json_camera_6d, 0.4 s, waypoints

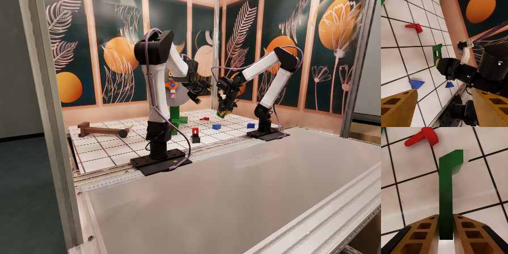R 197 -79 1266, -24 69 68, 94 0 33, 13. L 74 -170 1109, 48 21 85, 61 -77 -15, 65. Camera 328, 0 -96 -26
{"right": {"position": [0.197, -0.079, 1.266], "rotation": [-0.234, -0.720, 0.653, 0.943, -0.005, 0.332], "gripper": 0.013}, "left": {"position": [0.074, -0.170, 1.109], "rotation": [-0.627, -0.597, 0.500, 0.615, -0.774, -0.153], "gripper": 0.065}}

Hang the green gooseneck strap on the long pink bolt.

{"right": {"position": [0.165, -0.105, 1.208], "rotation": [-0.276, -0.794, 0.541, 0.790, 0.133, 0.599], "gripper": 0.001}, "left": {"position": [0.075, -0.171, 1.109], "rotation": [-0.623, -0.600, 0.501, 0.619, -0.770, -0.152], "gripper": 0.066}}
